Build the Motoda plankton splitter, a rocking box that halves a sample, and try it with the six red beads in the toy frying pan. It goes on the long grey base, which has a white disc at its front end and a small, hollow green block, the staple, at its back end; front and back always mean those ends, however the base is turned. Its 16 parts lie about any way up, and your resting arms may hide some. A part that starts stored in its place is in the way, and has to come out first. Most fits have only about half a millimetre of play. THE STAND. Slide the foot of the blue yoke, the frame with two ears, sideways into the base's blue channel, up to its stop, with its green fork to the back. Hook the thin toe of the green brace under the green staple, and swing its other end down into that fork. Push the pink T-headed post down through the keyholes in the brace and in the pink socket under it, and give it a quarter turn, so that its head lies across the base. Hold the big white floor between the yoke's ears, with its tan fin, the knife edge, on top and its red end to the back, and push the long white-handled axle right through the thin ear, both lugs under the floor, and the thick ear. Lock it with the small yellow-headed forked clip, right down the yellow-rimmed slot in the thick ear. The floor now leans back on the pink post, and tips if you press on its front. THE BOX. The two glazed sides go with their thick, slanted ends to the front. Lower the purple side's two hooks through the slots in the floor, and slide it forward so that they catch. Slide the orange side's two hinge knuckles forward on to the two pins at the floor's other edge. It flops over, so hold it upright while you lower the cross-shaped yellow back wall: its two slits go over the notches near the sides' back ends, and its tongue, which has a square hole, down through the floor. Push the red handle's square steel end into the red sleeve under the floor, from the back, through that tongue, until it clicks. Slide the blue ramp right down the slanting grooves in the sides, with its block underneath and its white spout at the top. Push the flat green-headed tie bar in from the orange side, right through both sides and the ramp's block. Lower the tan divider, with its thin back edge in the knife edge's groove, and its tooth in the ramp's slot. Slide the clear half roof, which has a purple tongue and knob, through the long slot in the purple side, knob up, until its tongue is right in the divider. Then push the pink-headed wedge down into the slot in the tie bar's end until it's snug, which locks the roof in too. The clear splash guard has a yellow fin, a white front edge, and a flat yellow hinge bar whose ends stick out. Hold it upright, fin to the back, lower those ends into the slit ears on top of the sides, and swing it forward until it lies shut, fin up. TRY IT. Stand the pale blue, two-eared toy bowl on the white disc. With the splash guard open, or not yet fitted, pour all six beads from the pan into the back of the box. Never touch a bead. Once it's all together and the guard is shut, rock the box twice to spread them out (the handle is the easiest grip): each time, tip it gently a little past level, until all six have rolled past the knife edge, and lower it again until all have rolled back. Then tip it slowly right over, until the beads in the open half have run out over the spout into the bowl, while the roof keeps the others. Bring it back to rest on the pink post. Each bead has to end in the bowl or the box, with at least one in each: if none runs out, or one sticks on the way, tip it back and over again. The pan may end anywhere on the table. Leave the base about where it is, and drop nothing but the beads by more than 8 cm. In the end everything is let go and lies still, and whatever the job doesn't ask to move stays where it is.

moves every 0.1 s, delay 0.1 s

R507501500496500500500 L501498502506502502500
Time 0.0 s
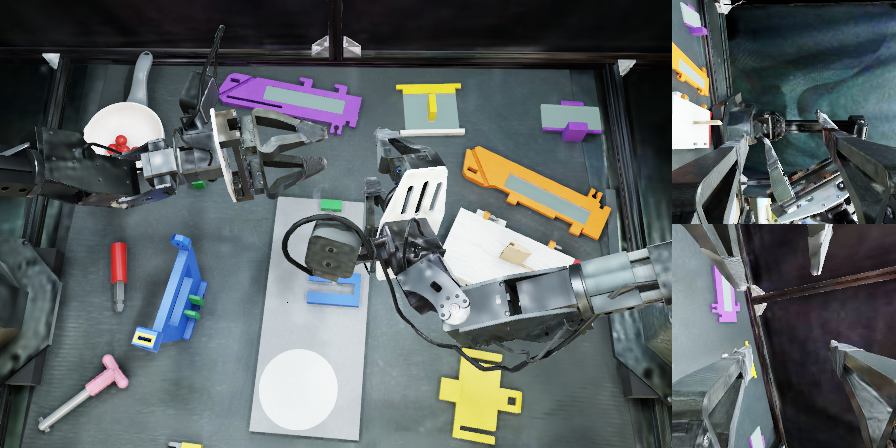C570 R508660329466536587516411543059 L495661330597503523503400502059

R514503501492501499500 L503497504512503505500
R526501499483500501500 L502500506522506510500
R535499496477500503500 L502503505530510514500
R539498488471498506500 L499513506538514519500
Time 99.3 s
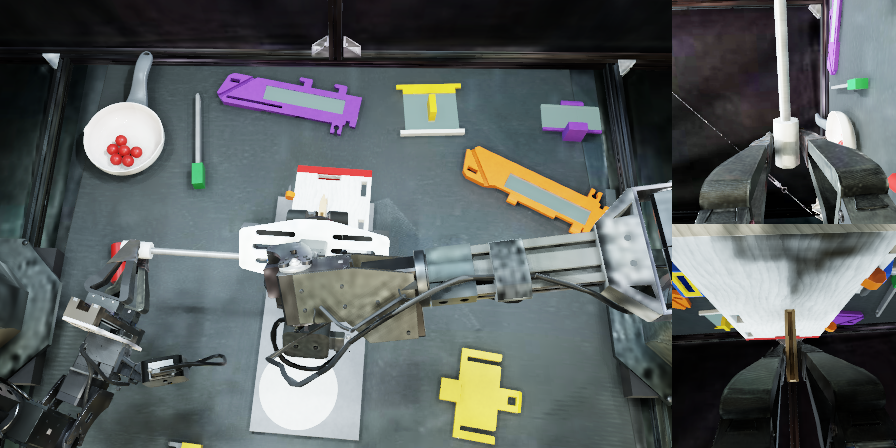C570 R493675316506582557400501509008 L437685311534499594502600500018

hold
hold
hold
hold
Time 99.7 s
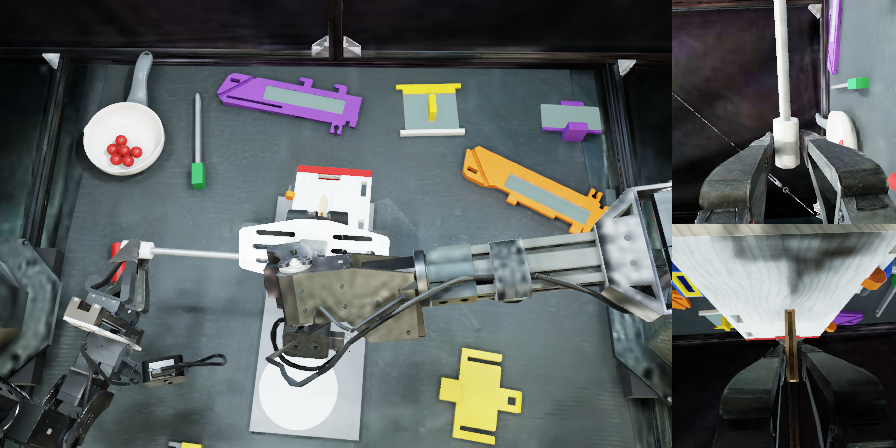C570 R493675316506582557400501509008 L437685311534499594501600501018

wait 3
L503500499
L506500499
L507500500
L508500500
L509500500
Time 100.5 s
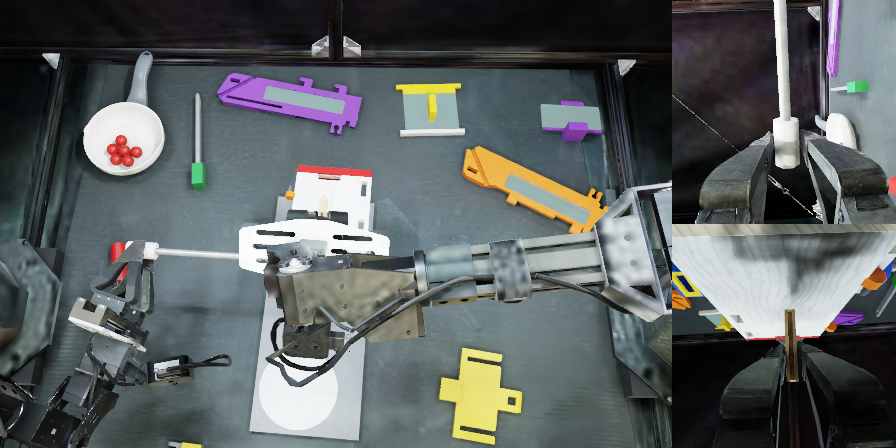C570 R494675316506582557400501509008 L438685310534500594501600500018

L510500500
L509500500
L509500499
L506500499
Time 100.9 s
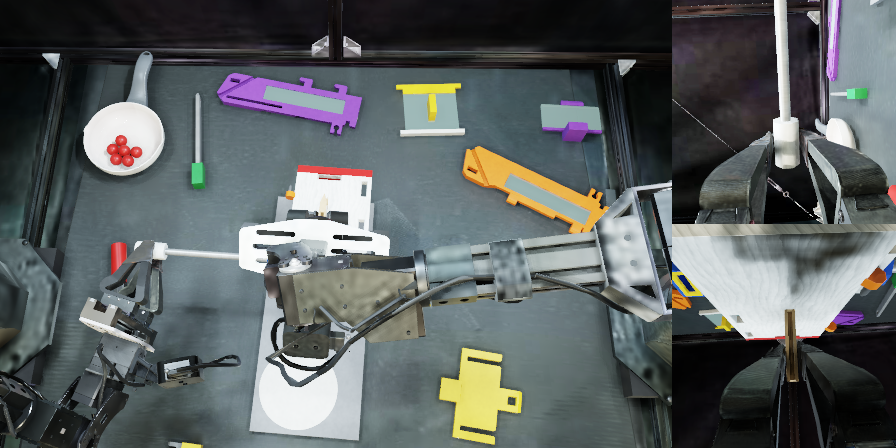C570 R494675316506582557400501509008 L441685310534500594501600500018

L503500499
hold
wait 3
L509501499501501500508
L517501499
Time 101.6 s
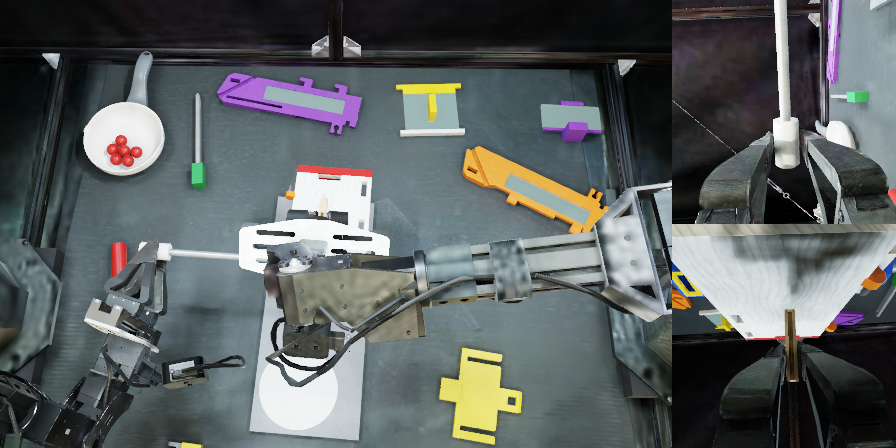C570 R494675316506582557400501509008 L443685310534499594501600500018

L525502499
L528502499
L530501498
L530501498499500501500
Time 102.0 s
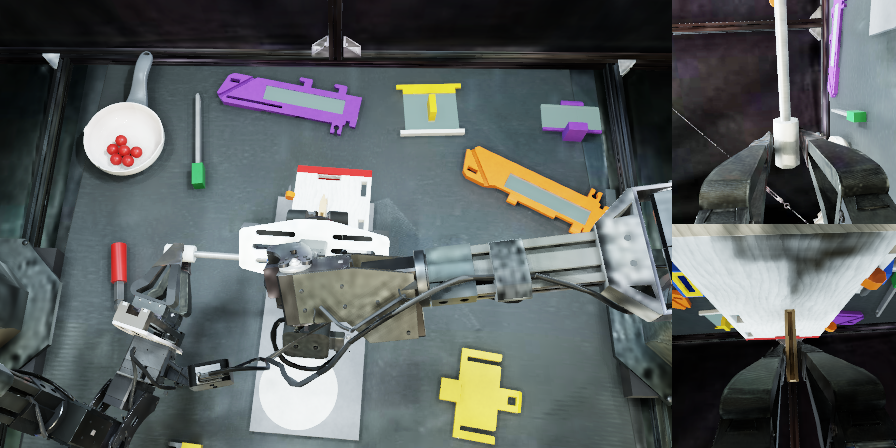C570 R493675316506582557400501509008 L451685310534499594501600501018

L529501498
L528501498
L523501498
L518501499
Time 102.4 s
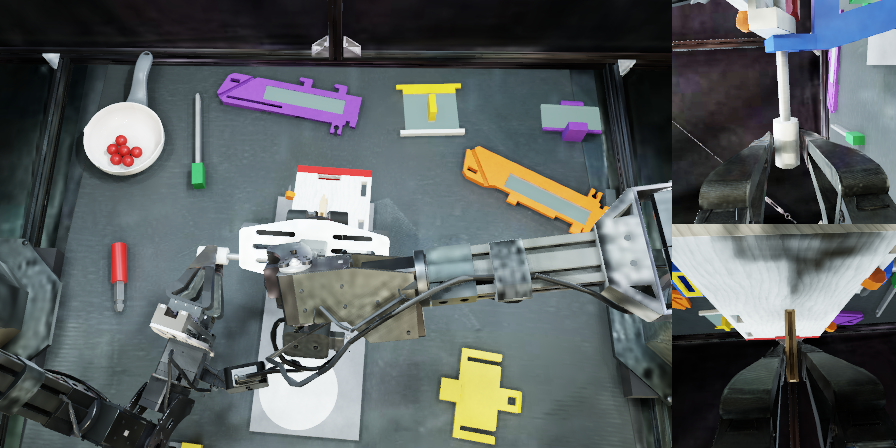C570 R493675316506582557400501509008 L461685309534499594501600501018

L514501499
L513501499
L512501499
L512501499
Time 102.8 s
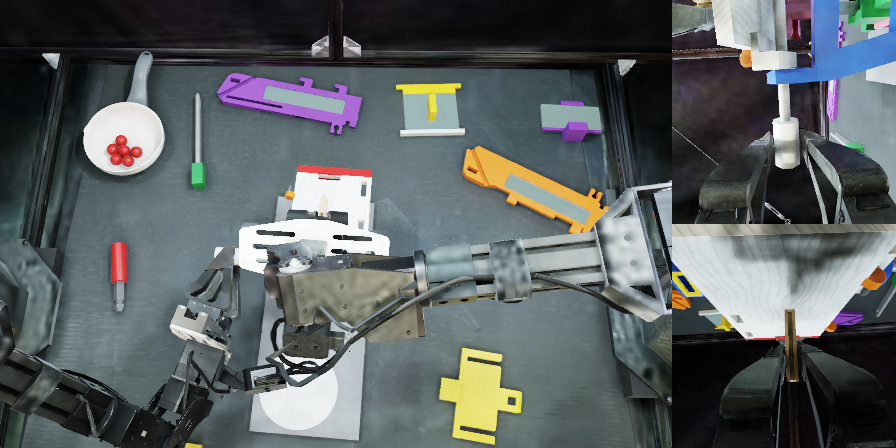C570 R493675316506582557400501509008 L466685308534499594501600501018

L507500499
L503499499
hold
hold
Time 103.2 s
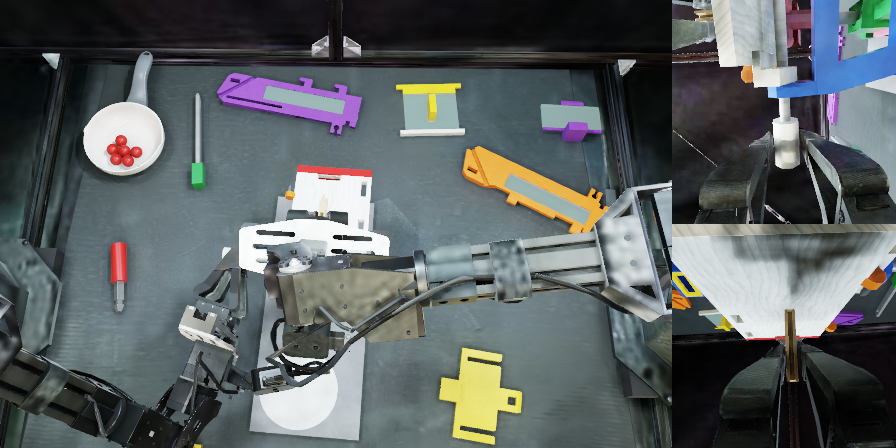C570 R493675316506582557400501509008 L468685308534499594500600501018

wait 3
L505499499500500499500
L508499499
L511499499501499500500
L512500499
L512500499
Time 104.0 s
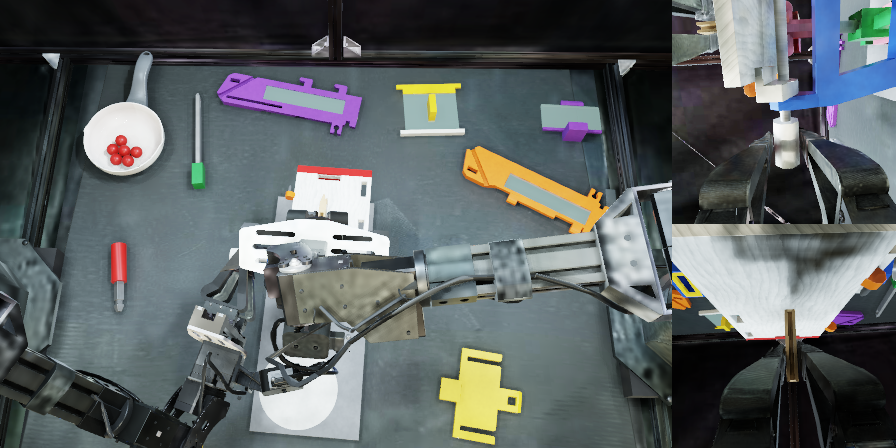C570 R493675316506582557400501509008 L470685308533500594500600500018

L511500499
L508500498
L506500497501501500500
L506500497
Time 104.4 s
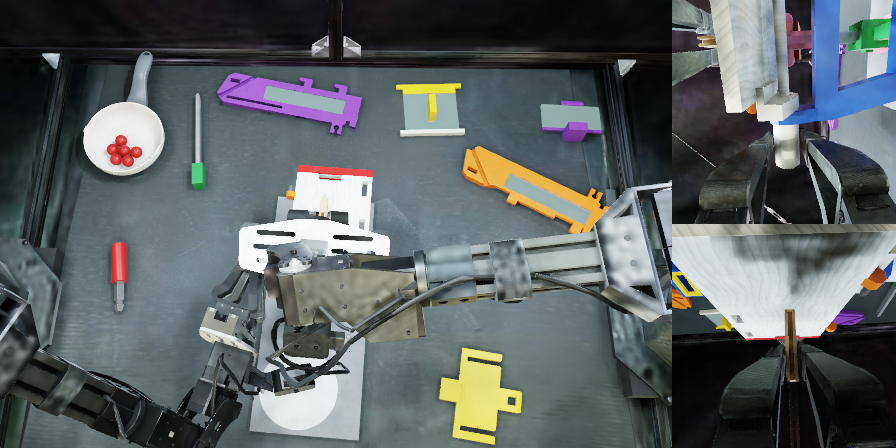C570 R494675316506582557400501509008 L473685308532499595500600501018

L506500497
L505499497
L503499498
L503499498
L503499498
L503500499
L503499498
L503500498
L503500499
L503500499
L503500499
L503500498
L503500498
L502499499
L503500499
L503500499
L503500499
L503500498500502500518
L502499498500501499518
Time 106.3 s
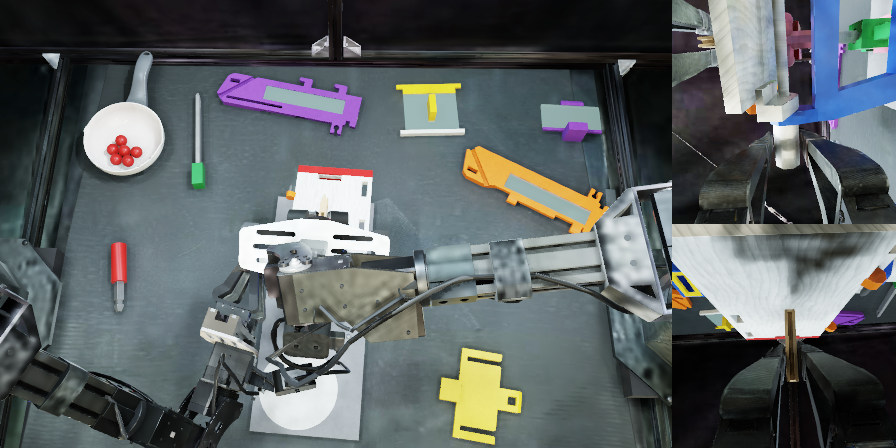C570 R494675316506582557400501509008 L473685308533499594499600501021

L499500500500500500512
L498501500
L498501500
L498501500
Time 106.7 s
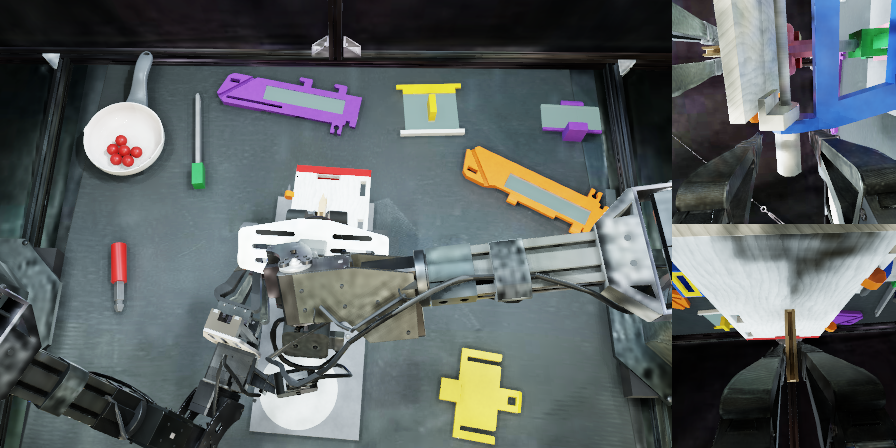C570 R493675316505582557400500509008 L474685308534499594500600501036

L498500501
hold
hold
L499500497
L499501494
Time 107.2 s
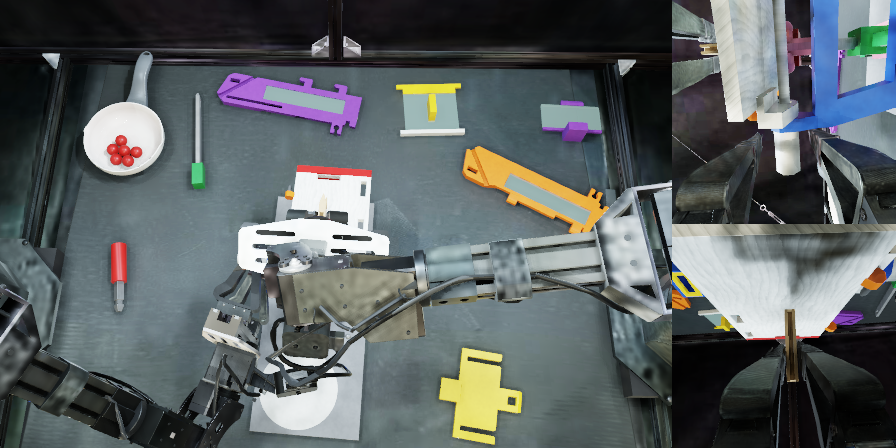C570 R493675316506582557400501509008 L474685308533499594500600501036

L497501486
L496501478
L492501470
L490501465
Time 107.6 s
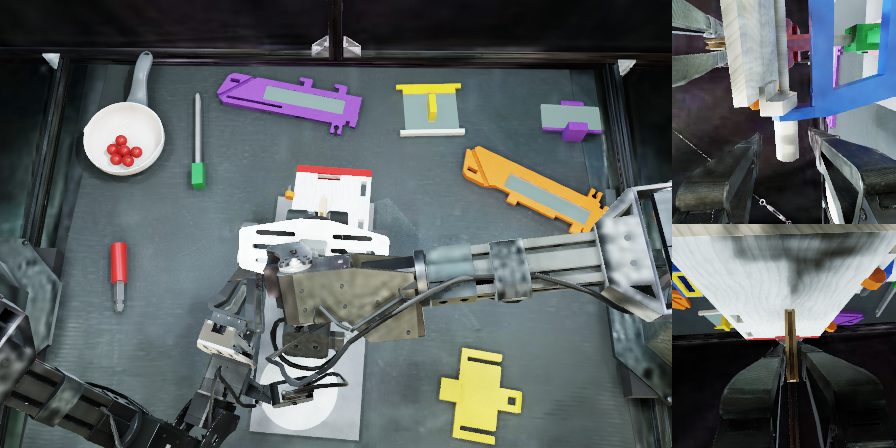C570 R493675316506582557400501509008 L472685303533499594500600501036

R500500500500500500518 L483499465497500501500
R500500501500500500518 L476497466494498502500
R500500501500500500514 L459497480487494505500
L446497493481492507500
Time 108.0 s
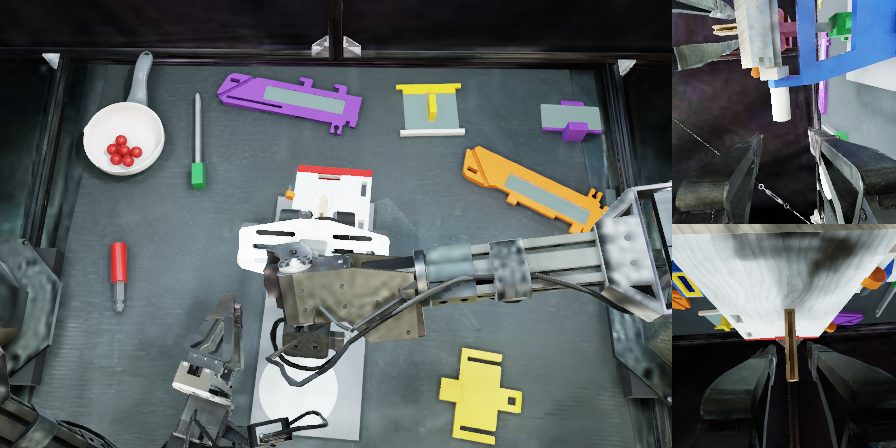C570 R493675316506582557400501509023 L465685292531504595498600496036

R499495501500500501500 L439498507475490508500
R497491500 L438499512471490507500
R496486495 L444500515470491505500
R497481490 L449501516470492503500
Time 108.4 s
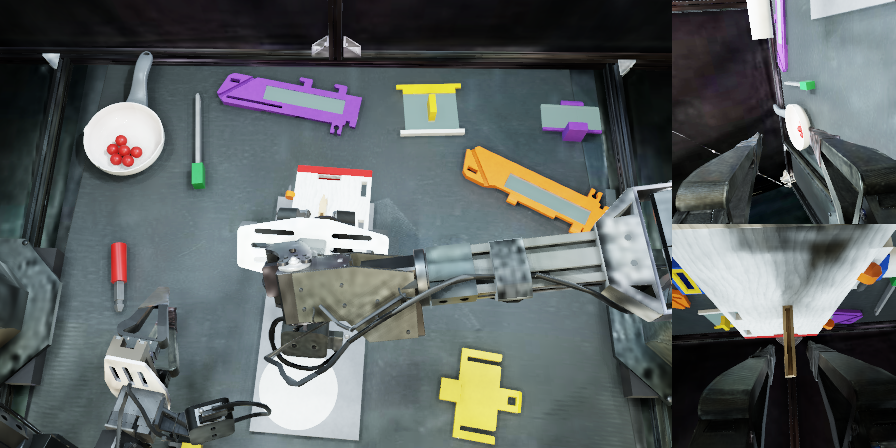C570 R493673316505582557400500509024 L445684294518535592493594466036

R498478484 L457501513471495500500
R499476478 L464501509472497498500
R498477474498501502500 L473499506473500496500
R497478473497503504500 L478497503473501493500
